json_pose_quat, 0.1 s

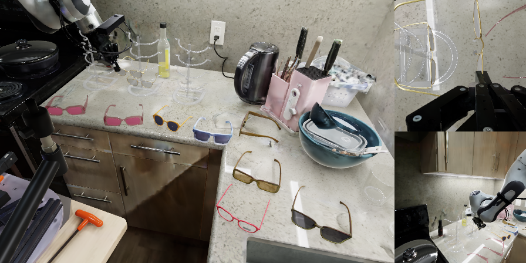R 658 -9 150, 13 -38 -92, -99 -5 -12, 2. Camera -165 -603 613, 75 22 -63, 32 -95 5
{"arm": {"position": [0.658, -0.009, 0.150], "rotation": [0.092, 0.703, -0.681, 0.182], "gripper": 0.002}}

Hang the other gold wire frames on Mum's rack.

{"arm": {"position": [0.696, -0.009, 0.138], "rotation": [0.084, 0.701, -0.683, 0.186], "gripper": 0.000}}
